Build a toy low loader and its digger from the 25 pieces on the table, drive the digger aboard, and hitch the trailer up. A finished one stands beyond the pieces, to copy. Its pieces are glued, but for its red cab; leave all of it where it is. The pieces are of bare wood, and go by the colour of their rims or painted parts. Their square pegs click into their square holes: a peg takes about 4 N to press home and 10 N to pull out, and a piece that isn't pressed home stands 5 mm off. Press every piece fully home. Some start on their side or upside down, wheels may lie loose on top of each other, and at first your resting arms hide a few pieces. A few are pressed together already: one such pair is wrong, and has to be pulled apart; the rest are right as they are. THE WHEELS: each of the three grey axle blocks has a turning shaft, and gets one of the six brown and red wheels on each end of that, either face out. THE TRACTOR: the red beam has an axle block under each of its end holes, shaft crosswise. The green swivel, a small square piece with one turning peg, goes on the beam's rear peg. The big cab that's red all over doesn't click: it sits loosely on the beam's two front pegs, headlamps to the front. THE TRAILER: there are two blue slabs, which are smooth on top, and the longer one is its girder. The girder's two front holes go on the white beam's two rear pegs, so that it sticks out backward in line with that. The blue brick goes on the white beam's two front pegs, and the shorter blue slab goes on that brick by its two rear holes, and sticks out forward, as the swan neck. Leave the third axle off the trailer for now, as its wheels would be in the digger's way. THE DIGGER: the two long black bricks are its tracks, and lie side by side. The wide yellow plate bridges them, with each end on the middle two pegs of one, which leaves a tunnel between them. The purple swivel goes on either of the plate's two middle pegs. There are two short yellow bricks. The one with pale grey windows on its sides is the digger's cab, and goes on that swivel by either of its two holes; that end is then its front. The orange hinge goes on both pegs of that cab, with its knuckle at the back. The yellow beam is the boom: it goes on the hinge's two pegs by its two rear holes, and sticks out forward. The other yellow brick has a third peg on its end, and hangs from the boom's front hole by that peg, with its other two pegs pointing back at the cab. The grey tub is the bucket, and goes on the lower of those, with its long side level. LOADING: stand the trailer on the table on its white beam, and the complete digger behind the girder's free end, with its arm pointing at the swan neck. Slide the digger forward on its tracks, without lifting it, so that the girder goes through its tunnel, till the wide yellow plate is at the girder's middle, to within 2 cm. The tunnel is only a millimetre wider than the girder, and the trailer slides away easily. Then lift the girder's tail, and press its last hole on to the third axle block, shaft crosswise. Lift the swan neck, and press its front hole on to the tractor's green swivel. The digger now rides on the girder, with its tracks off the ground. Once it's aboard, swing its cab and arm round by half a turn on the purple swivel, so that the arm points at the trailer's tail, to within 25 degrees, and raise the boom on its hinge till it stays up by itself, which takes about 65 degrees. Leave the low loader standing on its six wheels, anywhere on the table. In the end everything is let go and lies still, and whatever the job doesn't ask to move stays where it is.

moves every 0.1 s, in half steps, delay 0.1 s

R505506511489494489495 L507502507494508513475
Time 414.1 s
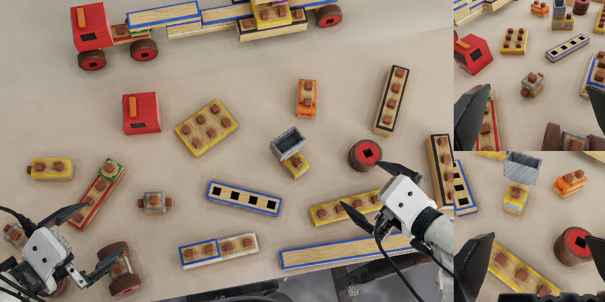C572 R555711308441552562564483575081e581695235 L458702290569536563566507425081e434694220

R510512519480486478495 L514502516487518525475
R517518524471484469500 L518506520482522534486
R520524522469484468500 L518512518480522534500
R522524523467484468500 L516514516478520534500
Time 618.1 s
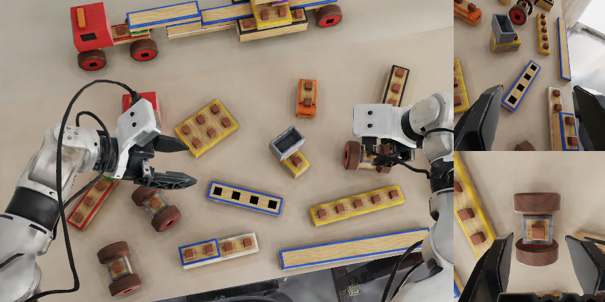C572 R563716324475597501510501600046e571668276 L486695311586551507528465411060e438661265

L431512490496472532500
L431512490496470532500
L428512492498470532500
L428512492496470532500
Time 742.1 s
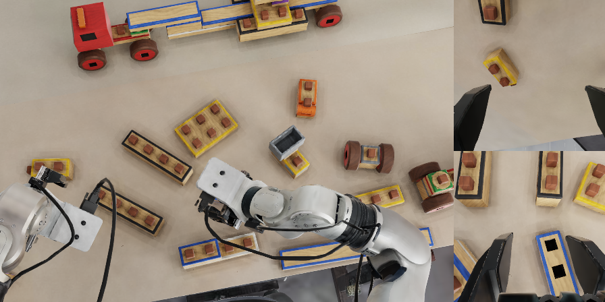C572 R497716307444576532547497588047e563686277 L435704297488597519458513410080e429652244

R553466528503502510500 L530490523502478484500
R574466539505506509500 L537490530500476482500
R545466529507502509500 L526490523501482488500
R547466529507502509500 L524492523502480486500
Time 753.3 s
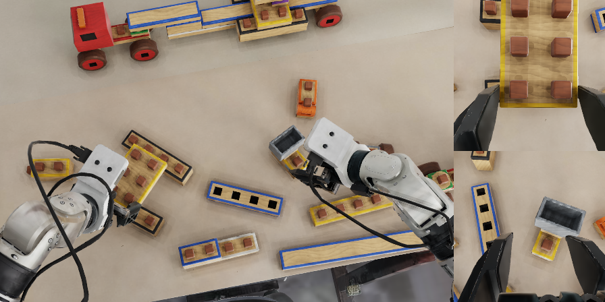C572 R530707318440572534549499587047e582673263 L461712302527587540586497449063e429661250

L493520491
L491518491504496500490
L491516493
L493512495502496500490
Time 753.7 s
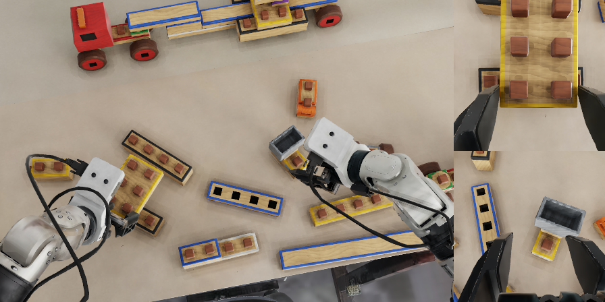C572 R530707318440572534549499587047e582673263 L459716300527587541587497451063e428661247

L493510495
L491512493
L491512493502496500490
L494508497
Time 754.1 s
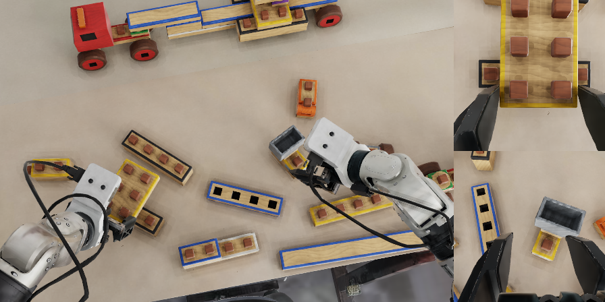C572 R530707318440572534549499587047e582673263 L458718299526587542588497452063e427661245

hold
hold
hold
hold
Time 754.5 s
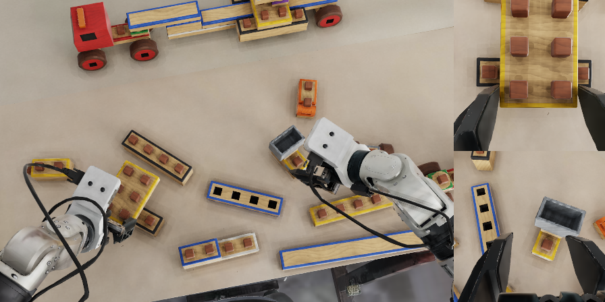C572 R530707318440572534549499587047e582673263 L458719298526587542588497453063e427662245

hold
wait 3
L504500504
L507500511502500502490
L511502513
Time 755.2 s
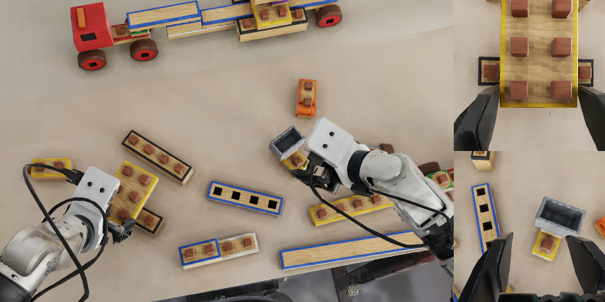C572 R530707318440572534549499587047e582673263 L458719299525587543588498452063e427662245

L508502515502500502490
L507502511
L505504509
L504506504
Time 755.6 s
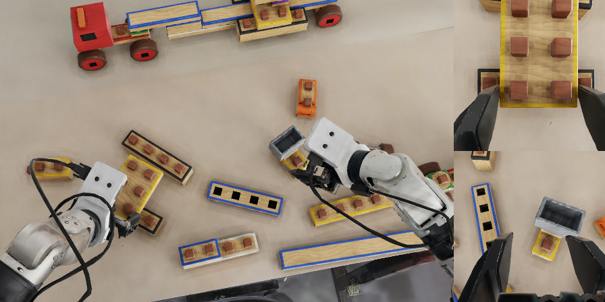C572 R530707318440572534549499587047e582673263 L459720301524586544588500452063e428663247

L502504502
hold
hold
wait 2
L502502500
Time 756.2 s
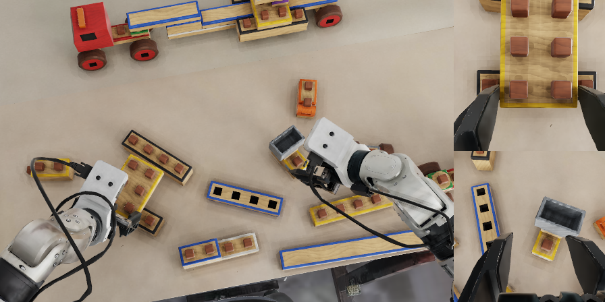C572 R530707318440572534549499587047e582673263 L459720301524587544588500452063e428663248

hold
L502502500
L502504500
L502506500
L500506500
L498506500
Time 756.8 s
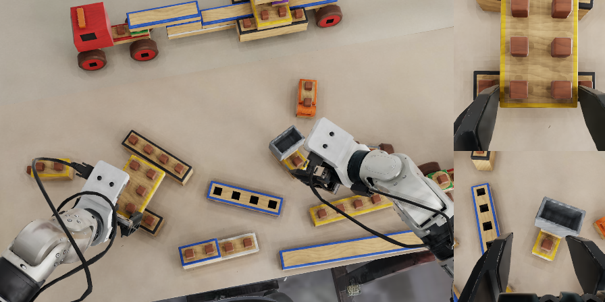C572 R530707318440572534549499587047e582673263 L460721301525587543588499452063e428664248

L498506502
L500506500
L500504500
hold
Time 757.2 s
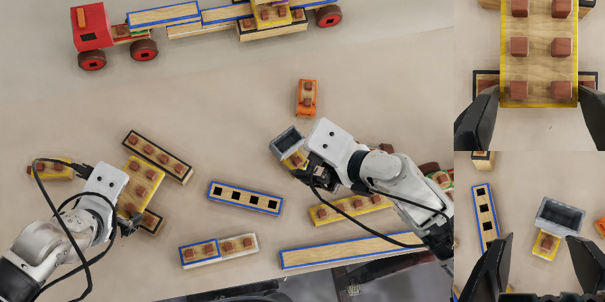C572 R530707318440572534549499587047e582673263 L460722301525587544588499453063e428664248

hold
hold
L500504500
L500506500
L500508498498500502490
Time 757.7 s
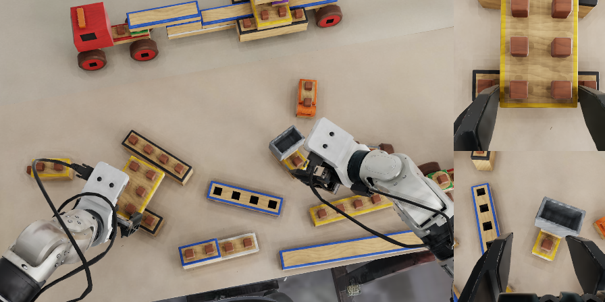C572 R530707318440572534549499587047e582673263 L460722301525587544588499452063e428664248

L500508496
L499510494
L497514490494500501490
L497516488494500501490
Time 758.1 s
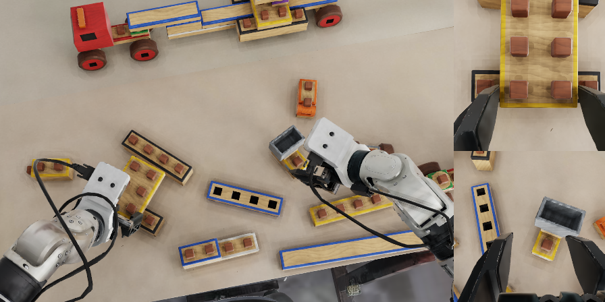C572 R530707318440572534549499587047e582673263 L460723302524586544588499453063e428665248

L496518485492500501490
L496520485492502503490
L496522483492502503490
L494526481490500503490
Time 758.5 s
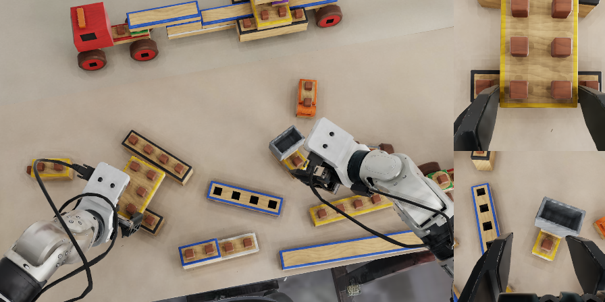C572 R530707318440572534549499587047e582673263 L460723302525586544588499452063e428665248

L494526479490500503490
L494524479490500503490
L496520481490500503490
L496520481490500503490
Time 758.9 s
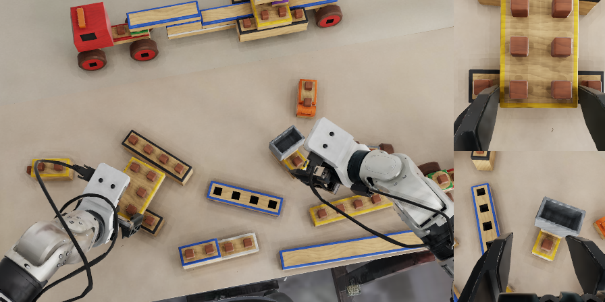C572 R530707318440572534549499587047e582673263 L460724301525587544588499452063e428665248

L494520481490500503490
L496520481490500503490
L496520481490500503490
L496520481490500503490
L496520481492500503490
L496520481492500503490
L496520481490500503490
L494520481490500503490
L494520481490500503490
L496520481490500503490
L497498492496500502490
L500476500500500500490
L500460500
L504448504
L504462502
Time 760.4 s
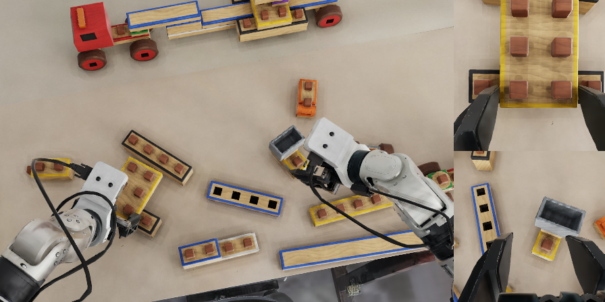C572 R530707318440572534549499587047e582673263 L459719301524587543588500452063e428663248

L502484498
L500494500
L500494502
L502494502
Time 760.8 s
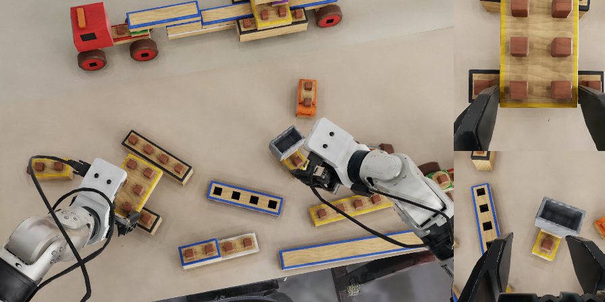C572 R530707318440572534549499587047e582673263 L459718301524587542588499452063e428662248

L502494502
L502494502
L502494502
L502494502
L502494502
L502494502
L500494502
L500496502
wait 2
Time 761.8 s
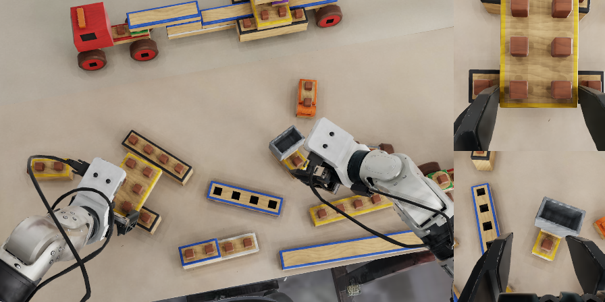C572 R530707318440572534549499587047e582673263 L459717301524587543588499452063e428662249

hold
L508502517500504498490
L513506530500508498490
L510508537500506500490
L500508532500504502490
L499508524
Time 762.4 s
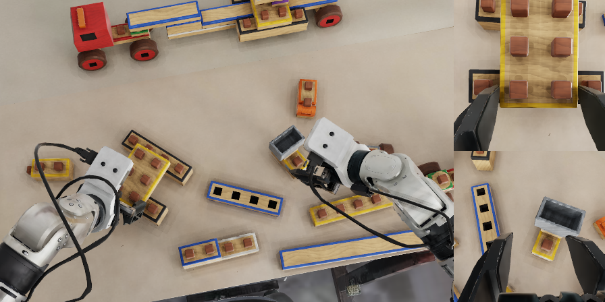C572 R530707318440572534549499587047e582673263 L462718306527587542586498449063e430664253

L498506520500502502490
L500506518498504502490
L500506518
L500506516500504502490
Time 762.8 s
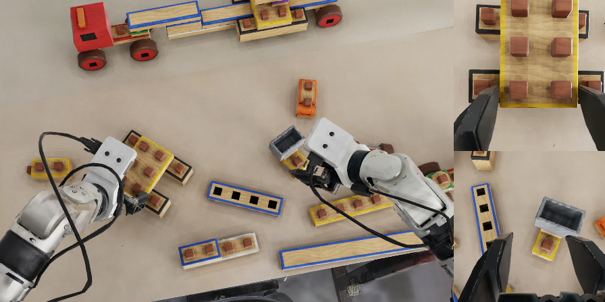C572 R530707318440572534549499587047e582673263 L463718310528587540585497447063e431665256

L498506516
L499504512
L497500508
L498500504
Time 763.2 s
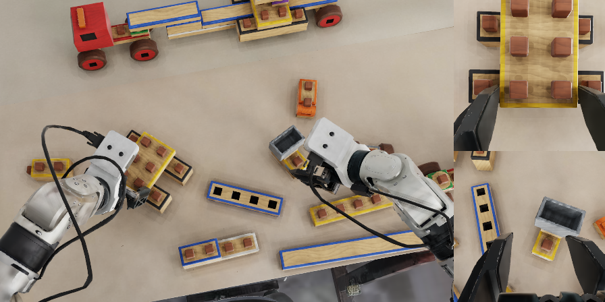C572 R530707318440572534549499587047e582673263 L463719311529587540584497446063e432666258

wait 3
L500504500
L500506498504502502490
L502506498
L500504498
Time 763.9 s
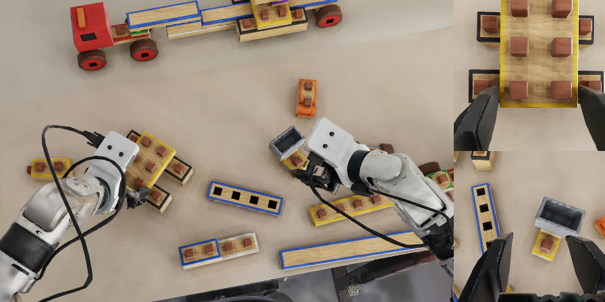C572 R530707318440572534549499587047e582673263 L464720311529587541584498445063e432666258

hold
hold
hold
L498502498
L496502498500498502490
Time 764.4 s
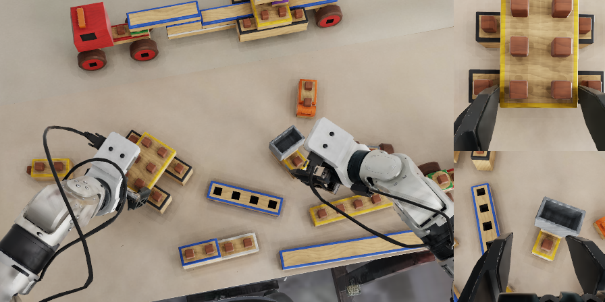C572 R530707318440572534549499587047e582673263 L464720311529587541584498445063e432666258

L496504498
L498504498
L500504496
L502504496
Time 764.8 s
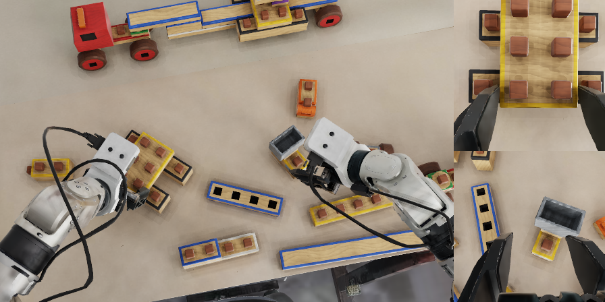C572 R530707318440572534549499587047e582673263 L463720311527587542584500446063e432666258

L502506496
L502506498
L502506498
L502506498
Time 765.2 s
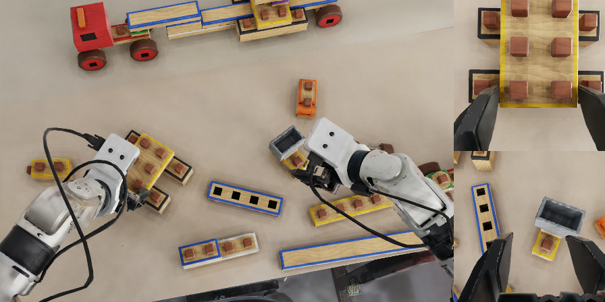C572 R530707318440572534549499587047e582673263 L463721311527587541584500446063e432666258

L502508498
L502508498
L500508498
L498506498
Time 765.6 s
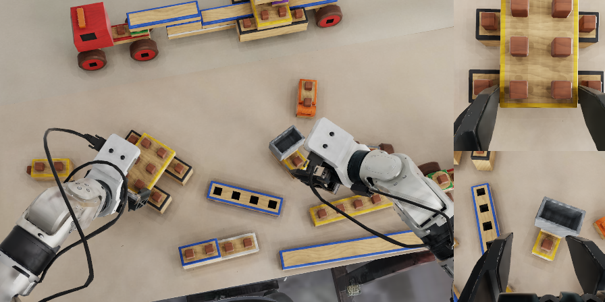C572 R530707318440572534549499587047e582673263 L463721312528586542584499446063e432666258

L498506496
L500506496
L500506496
L501506494
L498506496
L498506496
L498506496
L498506496
L499506494
L499506494
L499506494
L498500496
L498496498
L498494496
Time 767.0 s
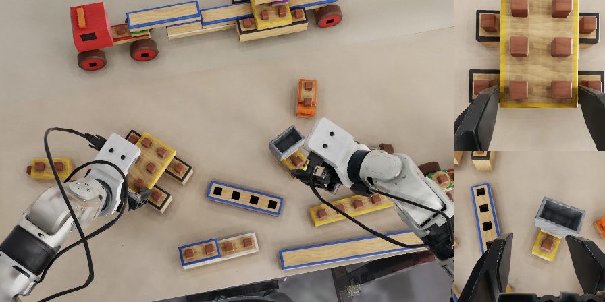C572 R530707318440572534549499587047e582673263 L463721311527587542584500446063e432666258

L500496496
L502496496
L500496498
hold
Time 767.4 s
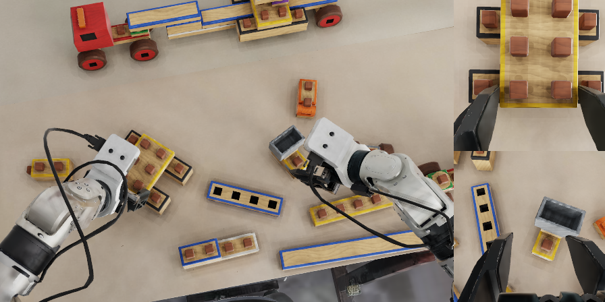C572 R530707318440572534549499587047e582673263 L463721311527587541584500446063e432666257

hold
L502496500
L502496500
L504496500
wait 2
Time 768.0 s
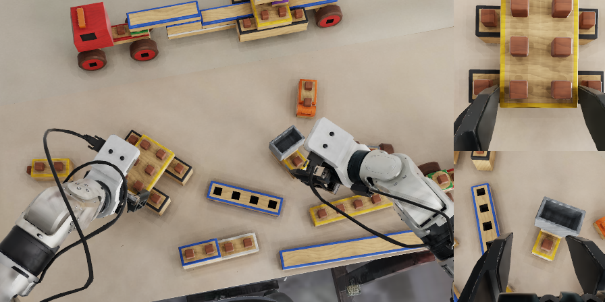C572 R530707318440572534549499587047e582673263 L463721311527587541584499446063e432666257

hold
hold
L504496502502500500490
L504498500
hold
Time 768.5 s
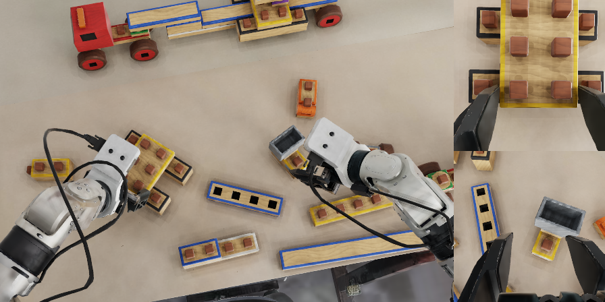C572 R530707318440572534549499587047e582673263 L463720311527587541584500446063e432666257

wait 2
L500502500
L500504500
L500506500
L500508502
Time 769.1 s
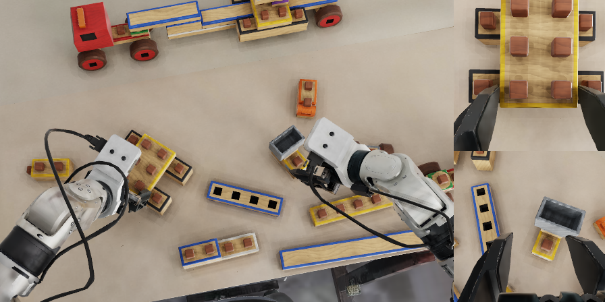C572 R530707318440572534549499587047e582673263 L463721311527587542584500446063e432666257

L500508502
L500510504
L498508502
L496506502
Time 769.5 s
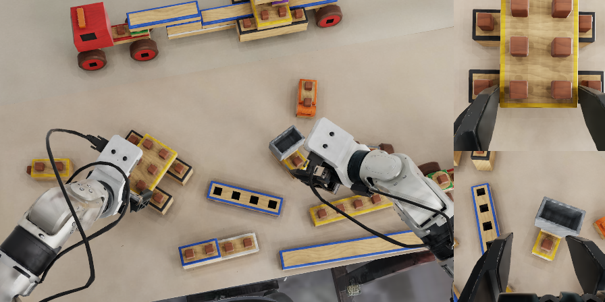C572 R530707318440572534549499587047e582673263 L464721311528587542584500446063e432666258

L496506500
L496506500
L496506500
L496506500
L496506500
L496504498
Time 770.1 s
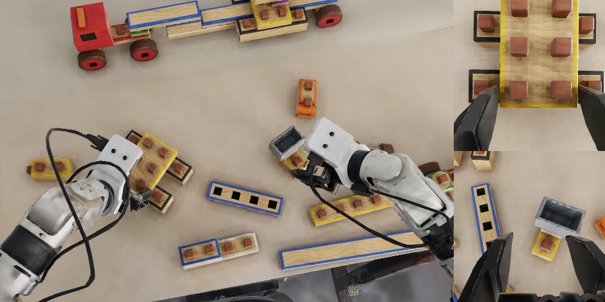C572 R530707318440572534549499587047e582673263 L464721312527586542584500446063e432666258

L496504498
L496504498
L498504498
L496506498
L496504498
L498498498
L498494500
L498494498
L498496496
L498498496
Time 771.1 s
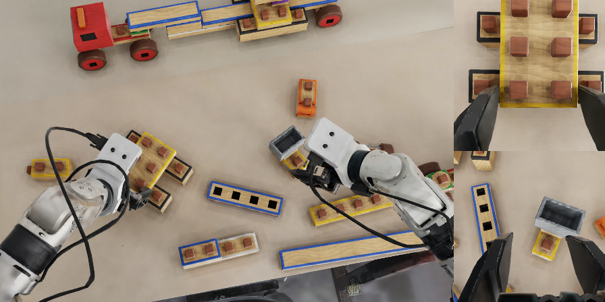C572 R530707318440572534549499587047e582673263 L463721311527587542584500446063e432666258

hold
hold
hold
L500498496
L501498494
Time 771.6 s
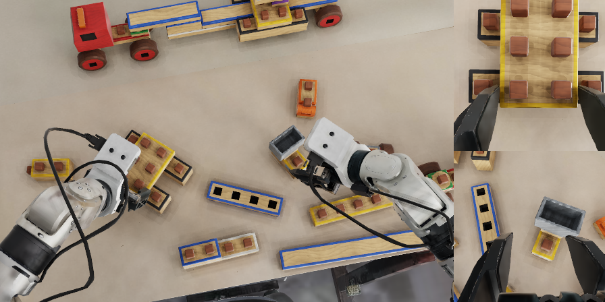C572 R530707318440572534549499587047e582673263 L463720311527587542584500446063e432666257

L500500496
hold
hold
hold
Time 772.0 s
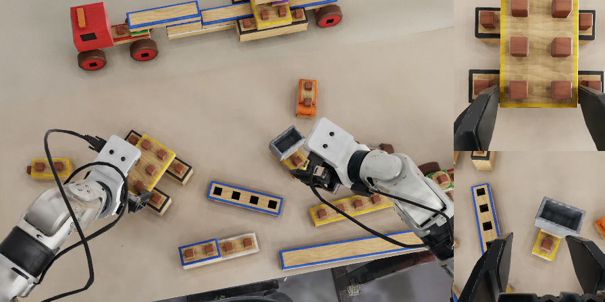C572 R530707318440572534549499587047e582673263 L463720310527587541584500446063e431666257

L500502500
L500504500
L500506500
L500506500
L502506502
L502508504
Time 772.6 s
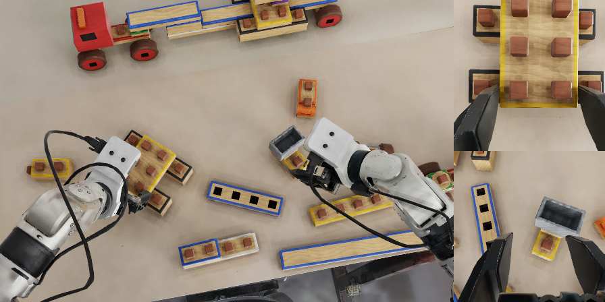C572 R530707318440572534549499587047e582673263 L464721310528587541584499446063e431666257

L500506502
L498506502
L496504500
L496504500
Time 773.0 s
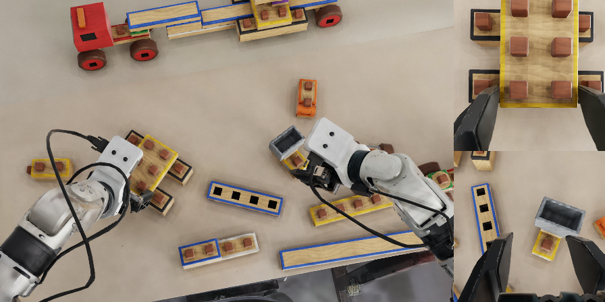C572 R530707318440572534549499587047e582673263 L464721311528586542584499446063e432666257

L496504500
L496504500
L496504500
L496504500
L496504500
L496504498
L496504498
L496504498
L496504498
L496492498
L496478498
L498480498
L502488498
L504494500
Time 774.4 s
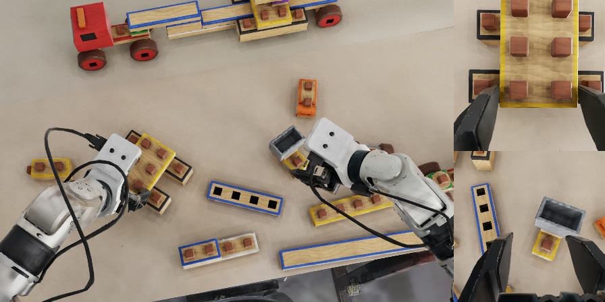C572 R530707318440572534549499587047e582673263 L463720310526587541584500446063e432665257

L504492502
L504494502
L504492502
L504492502
L504492502
L504492502
L504492502
L504494502
L504494502
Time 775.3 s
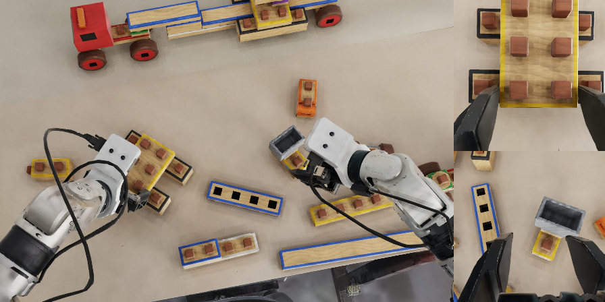C572 R530707318440572534549499587047e582673263 L463719311526587541584500446063e432665258

L502496502
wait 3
L501498506
L499498512
L496498518
L494500519
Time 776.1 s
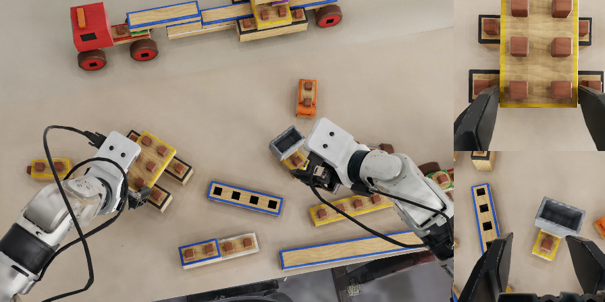C572 R530707318440572534549499587047e582673263 L464718312527587542584500446063e432665258

L494502517
L493504511
L493504505
L496504502
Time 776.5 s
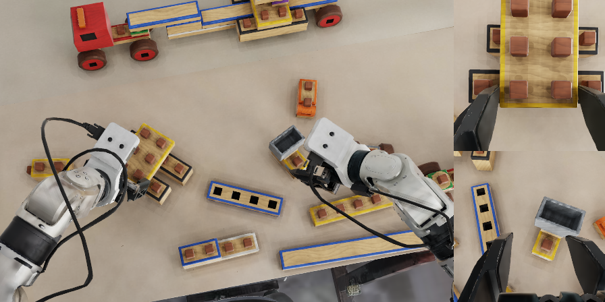C572 R530707318440572534549499587047e582673263 L463718315527587542584500446063e433665260

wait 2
L499504494
L499508488498502500490
L502508482
L504510482
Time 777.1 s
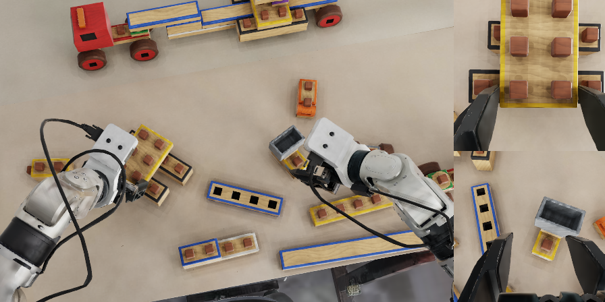C572 R530707318440572534549499587047e582673263 L462719313527587541584500446063e433665259

L506508483
L505508489
L505508493
L502506496
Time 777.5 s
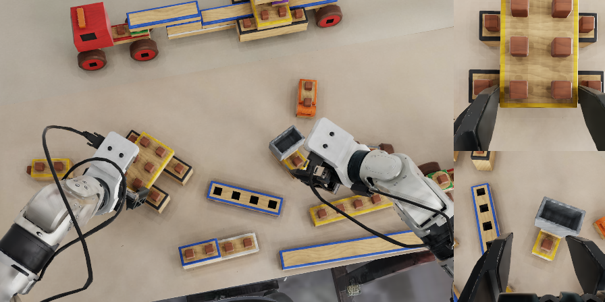C572 R530707318440572534549499587047e582673263 L463720311528587541584499445063e432665258

L500504498
hold
hold
L500504498
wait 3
L500502496
L501502494
L500502496
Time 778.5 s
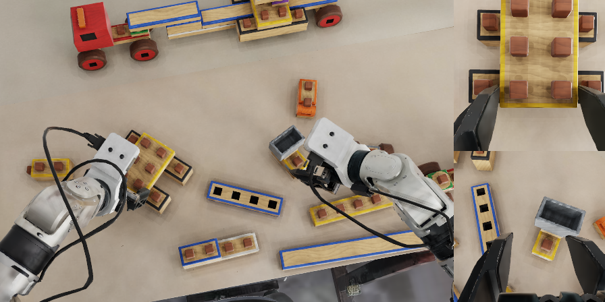C572 R530707318440572534549499587047e582673263 L463720311528587541584499445063e432666257

L500502498
L500504498
L500506498
L500506498
